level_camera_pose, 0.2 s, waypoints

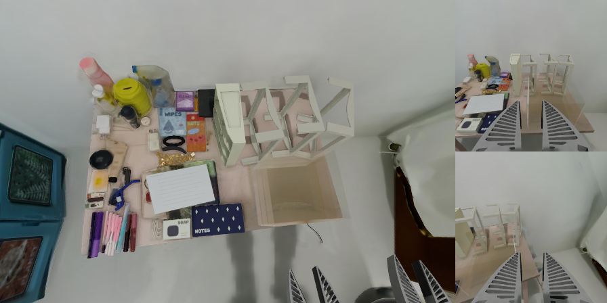R 393 419 -81, 18 47 86, 98 0 -21, 42. L 183 419 -95, -9 45 89, 99 -1 10, 42. Base. Camera 677, 9 94 33, 100 -10 0
R598605230518547586598500479042 L546605226491545589599499510042 B500500500

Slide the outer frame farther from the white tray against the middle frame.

R598604230518547586598500479042 L545604227490545589599500511042
